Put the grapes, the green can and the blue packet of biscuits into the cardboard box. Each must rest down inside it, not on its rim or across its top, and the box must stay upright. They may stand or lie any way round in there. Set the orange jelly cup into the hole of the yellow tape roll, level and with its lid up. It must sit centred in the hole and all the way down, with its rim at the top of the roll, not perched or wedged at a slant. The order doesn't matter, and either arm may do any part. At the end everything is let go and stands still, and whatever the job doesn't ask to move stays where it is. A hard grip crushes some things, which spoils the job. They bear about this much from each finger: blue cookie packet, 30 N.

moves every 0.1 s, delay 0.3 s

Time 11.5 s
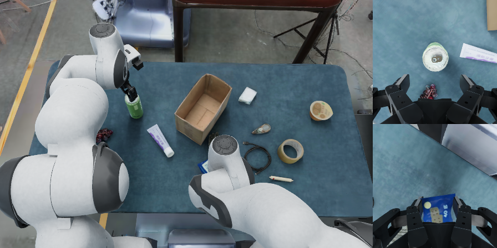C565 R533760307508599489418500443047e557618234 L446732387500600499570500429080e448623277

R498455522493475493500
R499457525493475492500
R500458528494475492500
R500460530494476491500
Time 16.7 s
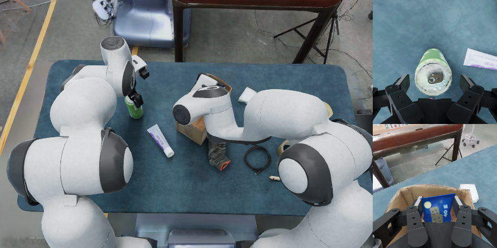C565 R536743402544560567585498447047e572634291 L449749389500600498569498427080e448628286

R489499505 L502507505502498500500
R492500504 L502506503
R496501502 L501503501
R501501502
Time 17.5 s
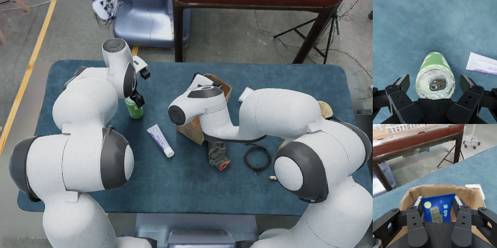C565 R532743404544557569584500446047e570636292 L450751390500600500570500429080e448629288

R500499498 L499498499
R500499498 L499498499
R500499498 L499498499
R500499498 L499498499
R500499498 L499498499
R500499498 L499498499
R500499498
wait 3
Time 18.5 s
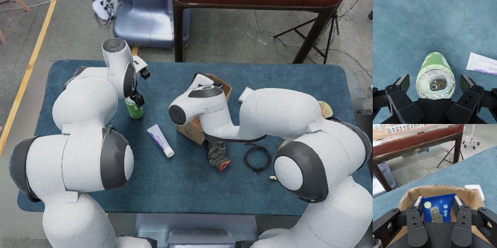C565 R533743404544557569584500446047e570636292 L449751390500600500570500429080e448629288

L501501498
L500501498
hold
hold
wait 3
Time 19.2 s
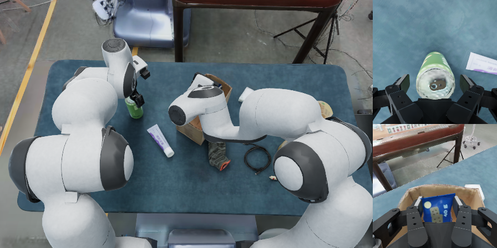C565 R533743403544557569584500447047e570636292 L449751390500600500570500429080e448629288

hold
hold
R499501500499499500518 L500500500500500500460
R499501501499499500518 L500500500500500500460
R499501501499499500515 L500500500500500500460
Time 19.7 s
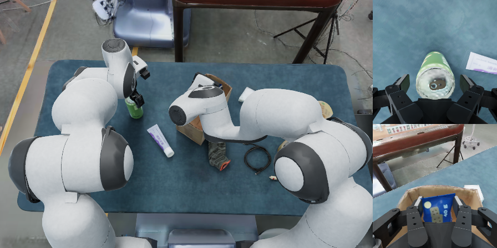C565 R533743403544557569584500446047e570635292 L449751390500600500570500429080e448628288

R499500501499500500505 L500500500500500500460
L500500500500500500460
L500500500500500500460
L500500500500500500460
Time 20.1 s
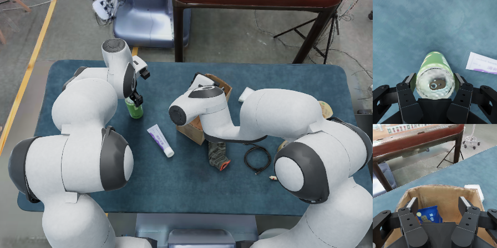C565 R533743403544557569585500447065e570635292 L449751390500600500570500429056e448628288

L500500500500500500460
hold
hold
hold
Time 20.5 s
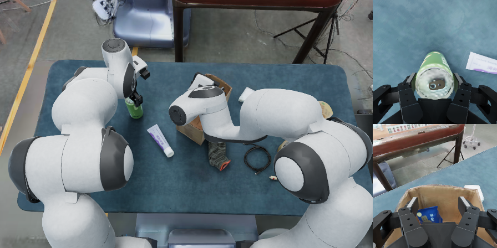C565 R533743403544557569585499447064e570635292 L449751390500600500570500429056e448628288

hold
R500491500
R500480500
R505471500501503500500
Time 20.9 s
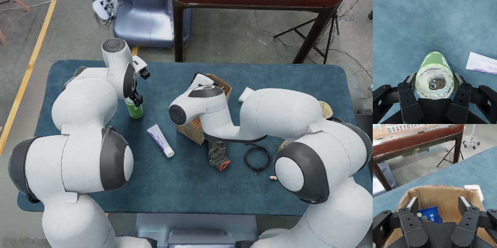C565 R533743403544558569585500447064e570635292 L449751390500600500570500429056e448628288

R511464499503507499500
R524466498503512498500
R536471496504515496500
R537479496503514496500
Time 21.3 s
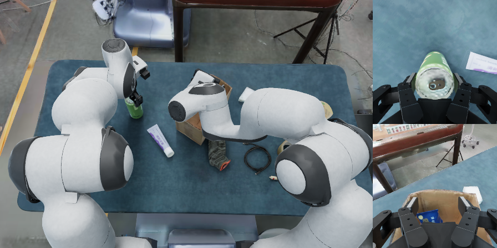C565 R533737404545558568583500445064e570633289 L449751390500600500570500429056e448628288

R542486496503515496500 L500492500
R547491495503517496500 L501485500
R551492495504518495500 L501478500500499500490
R553494495504519495500 L503465500500498500490
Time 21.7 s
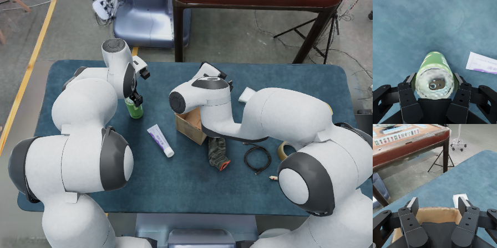C565 R542729403554556563575501434064e571631286 L449751390500600500570500429056e448628287

R553496496505519496500 L505454500500497500490
R552497496505520496500 L508448500500496500490
R551499496505520496500 L514444500500496500490
R550502497505520496500 L519445499500496500490
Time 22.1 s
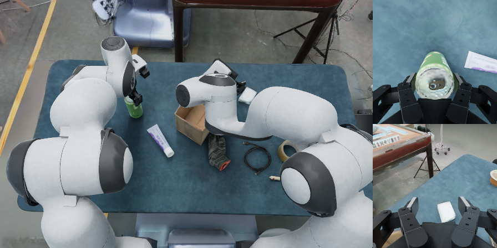C565 R557728402566553553563498423064e572630285 L449746389500600500571500429056e449627284

R549505498505520496500 L523446498500496499490
R549509499504520495500 L527449498500496499490
R549512499504520495500e500515520 L530451497500496499490
R548514500504520495500e500517522 L532453497500496499490
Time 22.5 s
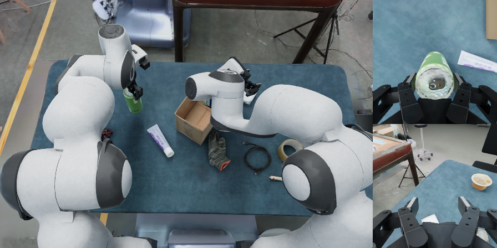C565 R572727400577549542549498413064e573631287 L453731388500600500573500432056e449623278

R547515500504520495500 L536456496500495499490
R545515500504520494500 L538458495500495499490
R543515500504520494500 L539459495500495499490
R542517500504520494500 L541461494500496499490
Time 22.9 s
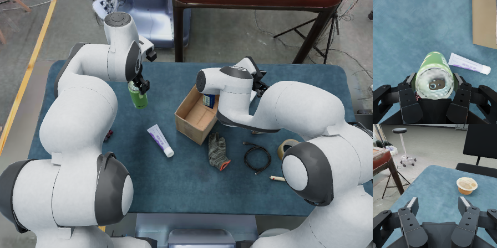C565 R588730398584546528532498405064e575634290 L460719386499600500576501435056e451621272

R541518501503520493500 L543463494500496499490
R541520501503520493500 L544465494499496499490
R540522501503520493500 L546468494499496499490
R540524502503520492500 L547470494500496499490
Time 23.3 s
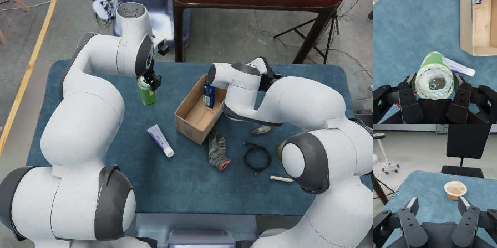C565 R602734397589543512515498401064e578639296 L471709383499600500578501438056e453620268

R539525502503520492500 L548472494500495499490
R537528502502521492500 L548476493500495499490
R535531502502521492500 L549478492499496499490
R533532502502520491500 L549481492499496499490
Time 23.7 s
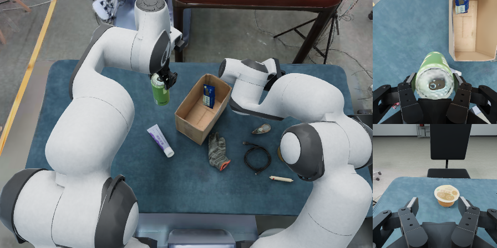C565 R615740395592540496497497400064e580647303 L484702380499600500580501441056e454619265

R529535503502520491500 L548485493500496499490
R525538503502520490500 L547490494500496499490
R519535504501519491500e486569529 L541493496500496499490
R514538504501519490500 L538501497499497499490
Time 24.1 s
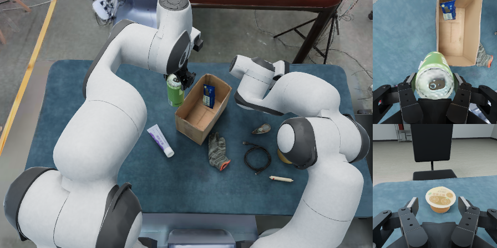C565 R627750394591537479479496402064e583659310 L498699376499600500583501444056e456619264

R510539505501519490500 L536508499
R504528506501514491500 L527508503
R501525506500512491500 L521517506
R499522505500512492500 L516525509
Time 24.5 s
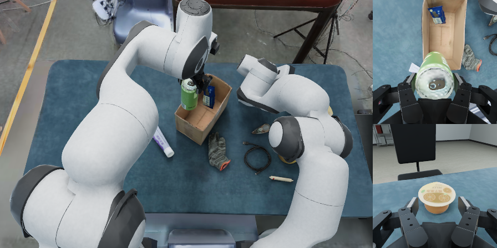C565 R634762393587533463462496408064e583675317 L509699372499600500584501446056e458619264

R497512505500509493500 L512534510
R496505505501506493500 L509541508
R495499504501503494500 L507546506
R494494504501502494500 L506547504
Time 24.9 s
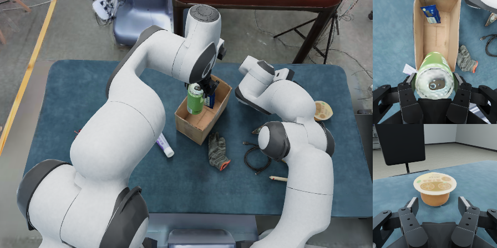C565 R636771393583531454452496412064e581691320 L512705372499600499584500446056e459620267

R494491503500502494500 L506538503
R495490502500501494500 L505537501
R495493502500501495500 L504537499
R497497502501500496500 L503532500
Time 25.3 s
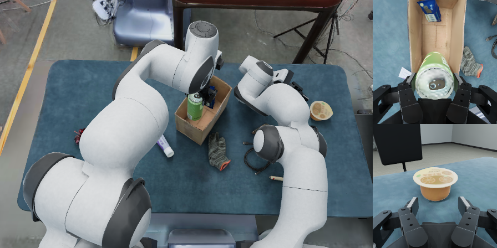C565 R635772394582530452450497413064e579698321 L512720371499600498584500446056e460621270

R500498501 L502536499
R503499500 L502536499
R504499499 L503530501
R503499499 L503527502
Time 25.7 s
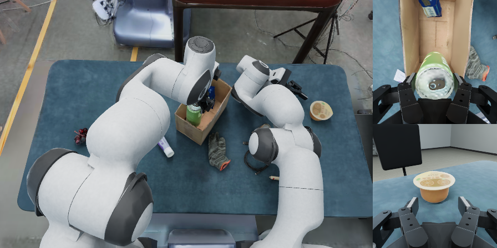C565 R633771394584526452450499413064e577701321 L511731369499600498584500446056e461622272

L503524504
L504521505
L504516506
L504514507
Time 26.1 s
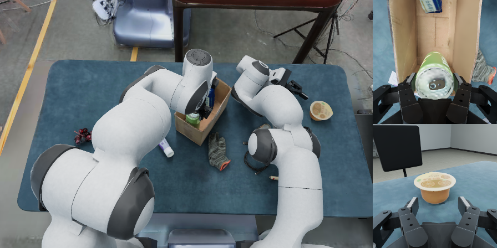C565 R634770394584525451450500413064e577701321 L511740367499600498584500446056e461623275

L504511508
L505511508
L505510508
L505511508
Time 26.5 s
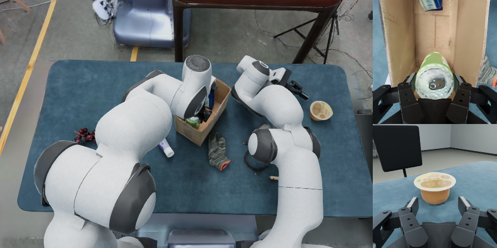C565 R635770394584525451450500414064e577701321 L510745367499600498584500446056e461624277

L505511508
L505509508
L505506508
R501498501 L505503508
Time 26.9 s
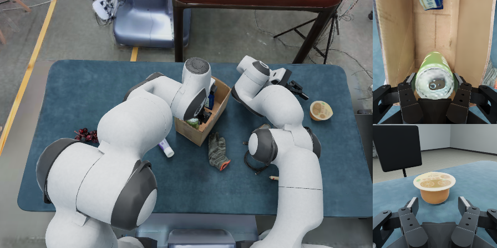C565 R634771394583526451449500414064e577701321 L510748367499600498584500446056e462624278

R501499502 L505501508
L506500508
L505500507
R501501501 L504500506
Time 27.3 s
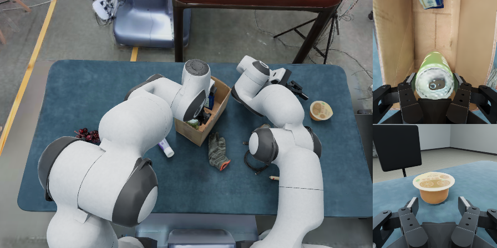C565 R634770394583526451449500414064e577700321 L510749367499600498584500446056e462625279

R501501501 L503500505
L502500504
L501500503
hold
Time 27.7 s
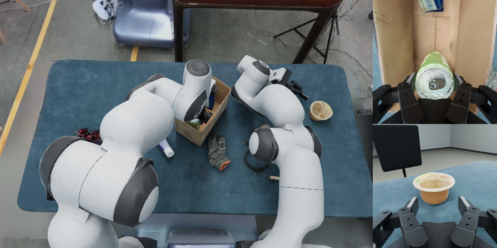C565 R634770394583526451450500414064e577700321 L512749368500600500585500447056e463625279

hold
hold
hold
hold
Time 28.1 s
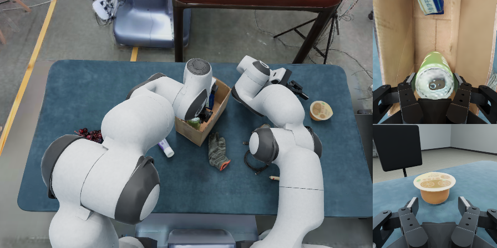C565 R634770394584526452450500413064e577700321 L512749369500600500585500447056e463626280

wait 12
R500500500500500500521 L500499499500500500514
R500500500500500500521 L500499499500500500514
R500500500500500500518 L500499499500500500514
R500500500500500500509 L500499499500500500509
L499501498
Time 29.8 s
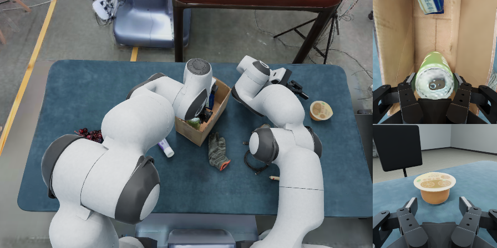C565 R634770394584526452450500413076e577700321 L512749369500600499585500447061e463626280

L499503497
L499504498
L499504498
L500503498
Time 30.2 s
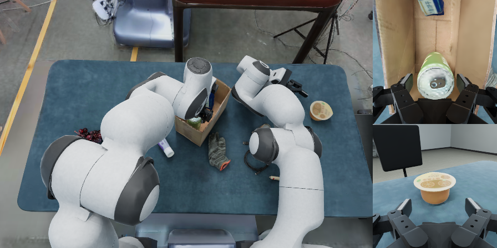C565 R634770394584526452450500413085e577700321 L512748369500600500585500447070e463625280

L500503499
L500503499
R504502499 L500492500
R508503498 L500481501
R514504497 L500465501501501499500
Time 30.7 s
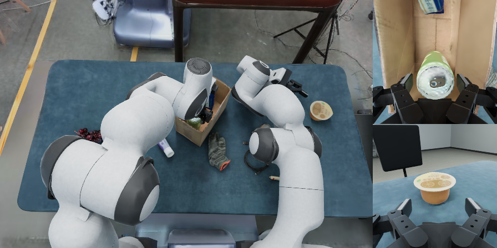C565 R634770394584526452450500413085e578700321 L512749369500600499585500447070e463625279

R517505495 L500452501500502499500
R514503496 L500458501
R514503494 L493461500500507499500
R514503494 L486466500499512498500
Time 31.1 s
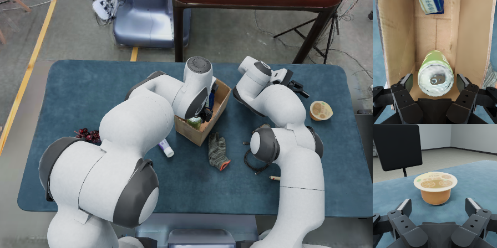C565 R637772393583526452450500414085e579700321 L511744369499600500585501447070e462624277

R514503493 L474470501499517498500
R515503492 L464471503498520497500
R512501493 L468476503499516497500
R511501493 L464479502499517497500
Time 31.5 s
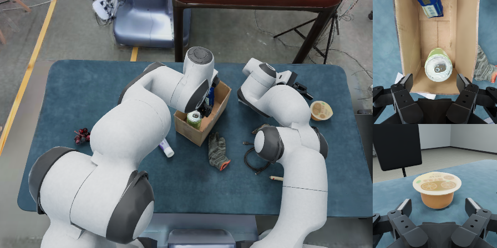C565 R642773392583527451450500414085e582698321 L508733369498600501579503439070e460622272

R511501494 L463481501499519497500
R509500495 L469485499499516497500
R510501495 L466486498499516497500
R511501495 L467488498499516498500
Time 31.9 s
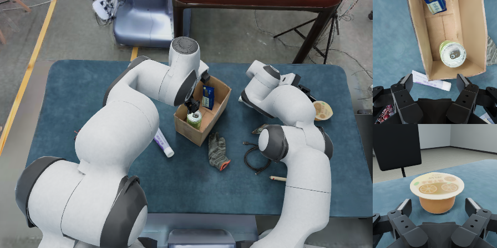C565 R645774389583527451449500414085e584696320 L497727372498600501568502426070e457620268

R511501495 L468488498499516497500
R508500496 L478491497499512497500
R507499497 L481492497499511497500
R506499498 L485493497499510497500
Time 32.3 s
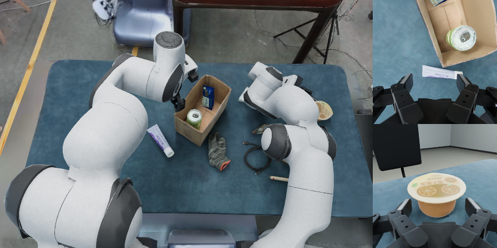C565 R647775388583527451449500414085e585694320 L487724373497600500556502417070e455619266

R506499498 L486494497499509497500
R507499498 L486494498499508497500
R507499498 L488494498500507497500
R506499498 L489494497500506497500
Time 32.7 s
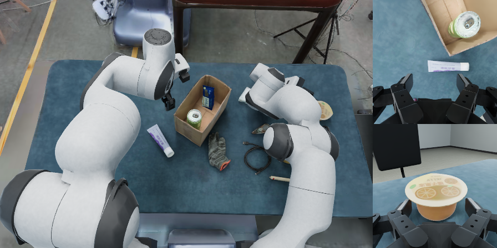C565 R649776387583527451449499414085e586693320 L482723373497600500548501412070e454619265

R506499499 L490494497500506497500
R506499499 L490494497500506497500
R505499499 L491495497499505497500
R505499499 L493495497499504497500
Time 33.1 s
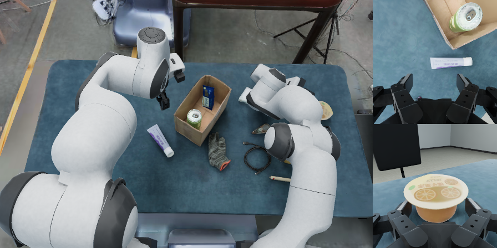C565 R650776386583527451449499414085e587693320 L478722374497600500543501410070e454619264

R504499500 L496496497499503497500
R503499500 L499496497500502497500
R503498501 L500496497500502497500
R503498500 L500496498500502497500
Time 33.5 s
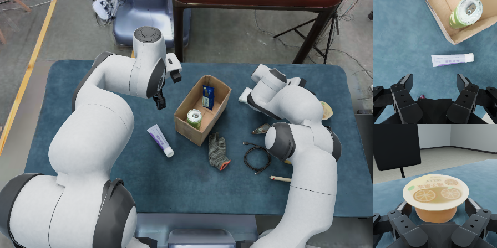C565 R650776386583527451450499414085e587692320 L476722374497600500540501408070e453618264

R501498501 L499496498500501497500
L498498498
L498499498
R498500501
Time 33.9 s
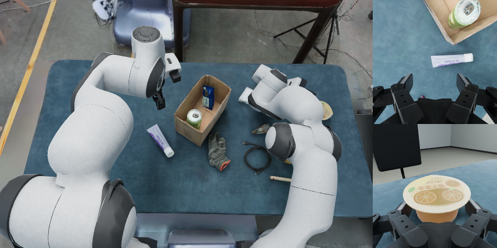C565 R651776386583526451450500414085e587692320 L476721374499600500539500408070e453618263

hold
hold
hold
hold
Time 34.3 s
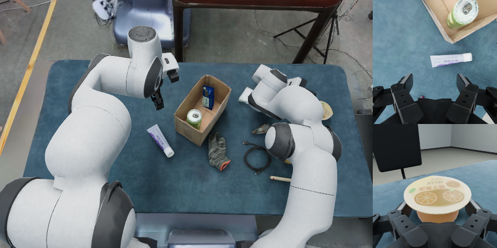C565 R651775386584526452450500413085e587692320 L475720373500600500539500408070e453618262

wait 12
R500501499500501501460 L501500501500500500506
R500501499500501501460 L501500501500500500506
R500501499500501501460
R500501499500501501460
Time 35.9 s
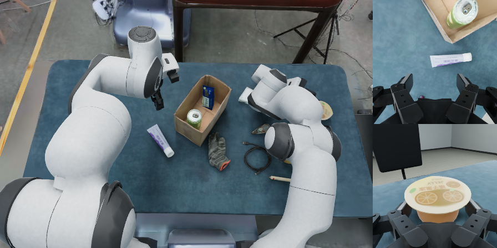C565 R651775386584526452450500413082e587692320 L476720373500600500539500408072e453618262

R500501499499501501460
R500501499499501501460
R500501499499501501460
R500501499499501501460
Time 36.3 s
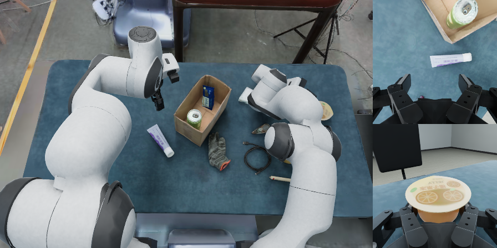C565 R651775386584526452450500413061e587692320 L476720373500600500539500408076e453618262

hold
hold
hold
hold
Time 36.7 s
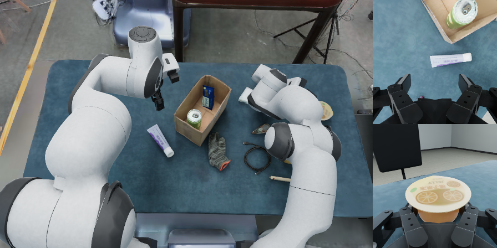C565 R651775386584526452450500413061e587692320 L476720373500600500539500408076e453618262

R500494499 L491508500499500503500
R500486499500502500490 L482515498498500505500
R497480497500505500490 L470524496496501509500
R495474497500508499490 L460531494495501511500
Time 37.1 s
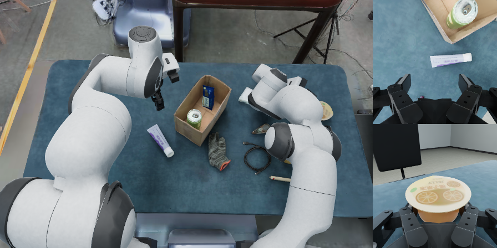C565 R651775386583526451450499414061e587692320 L476720373500600500539500408076e453618263

R494470498500508499490 L457533493495500512500
R490469498500510498490 L455534493495500512500
R486470496500511498490 L455533493496500513500
R483472495500511498490 L455533493496500513500
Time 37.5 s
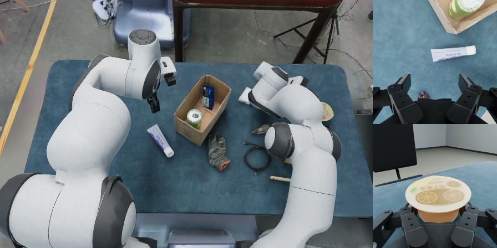C565 R650772384579527445444498417061e587693320 L468727372493600496538499407076e453619266

R486478498501508498490 L465525495498500510500
R484480497501508498490 L466525496498501510500
R483479494500509497490 L463526496498501511500
R480478492500511497490 L458529495497501512500
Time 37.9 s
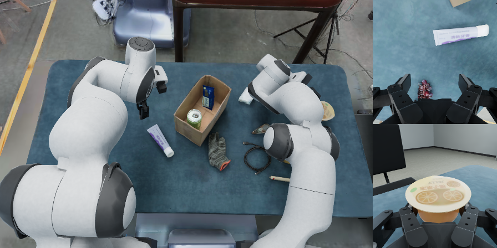C565 R647766382572527437435498424061e586694320 L457736370482598490538498407076e452620271

R484480495501509497490 L466524496498501509500
R482481495501509497490 L465526495498501509500
R481481494501510497490 L463527495498501510500
R479481492501511497490 L461529494498501511500
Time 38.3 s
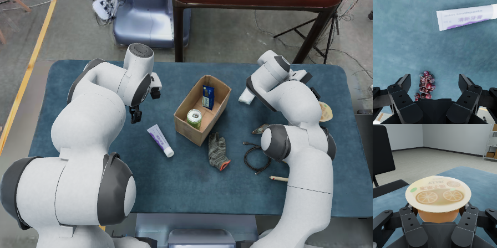C565 R642763378565527429427497432061e585697320 L447743369473595487537498407076e451622275

R482484495501509497490 L467525496498501510500
R484486496502508497490 L471523496498501509500
R486487496502507497490e491519499 L474520497499501508500
R487487497501506497490 L476517499499501507500
